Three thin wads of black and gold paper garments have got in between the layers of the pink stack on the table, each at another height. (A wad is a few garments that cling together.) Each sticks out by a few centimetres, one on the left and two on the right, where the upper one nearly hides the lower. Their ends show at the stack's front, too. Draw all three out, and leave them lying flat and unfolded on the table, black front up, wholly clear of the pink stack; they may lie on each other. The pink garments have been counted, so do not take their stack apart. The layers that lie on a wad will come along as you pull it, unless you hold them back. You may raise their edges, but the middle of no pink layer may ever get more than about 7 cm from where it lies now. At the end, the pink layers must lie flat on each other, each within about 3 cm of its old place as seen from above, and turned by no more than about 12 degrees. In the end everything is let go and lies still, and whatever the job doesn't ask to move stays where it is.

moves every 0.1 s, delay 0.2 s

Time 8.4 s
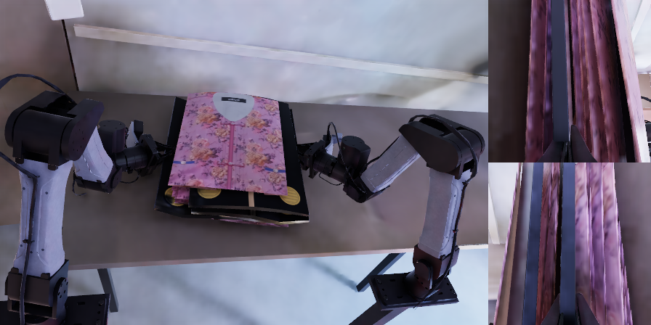C547 R562671424428526564534594500008 L480675411576523561528404502002

R509529493496500484492 L482496499500497492498
R509529493496500486492 L477496499500498494498
R509529493496500487492 L474496499500498495498
R509529493496500487492 L473497500500497497498
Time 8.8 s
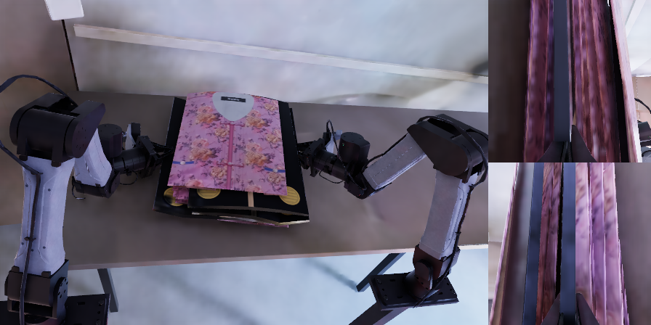C547 R562671424429528564538593501008 L479675410577518561522402502002

R509529493495500487492 L473498501501496498498
R509529493495500487492 L475499502501496499498
R509529493495500487492 L475500503501496499498
R509529493495501488492 L476500503501496499498
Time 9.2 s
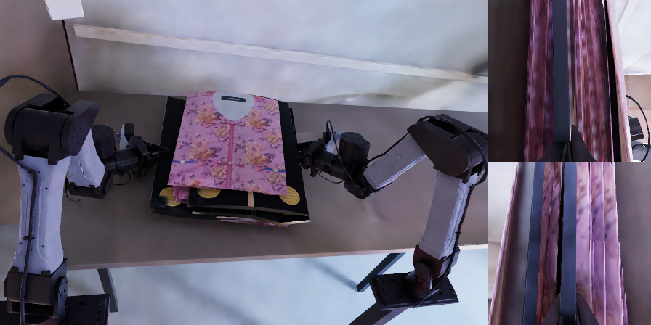C547 R562671424429529564538592501008 L475674409579516560518402502002

R509529493495501488492 L476500503501495500498
R509528493495501488492 L479500503501495500498
R509528493495501489492 L483499504501496500498
R509528493495501489492 L485499504501496501498
